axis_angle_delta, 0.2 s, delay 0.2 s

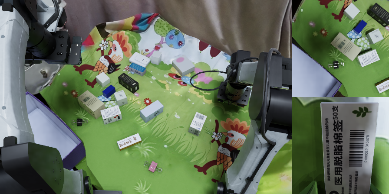R 381 -293 17, 28 -22 -93, -36 -93 11, 44. L 279 249 312, 45 2 -89, 1 -100 -1, 98. Camera -118 17 698, 60 2 -80, 4 -100 0

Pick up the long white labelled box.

right position: 1.0 -0.6 0.7; rotation: -0.09 -0.99 0.13 1.4; gripper: 4.4
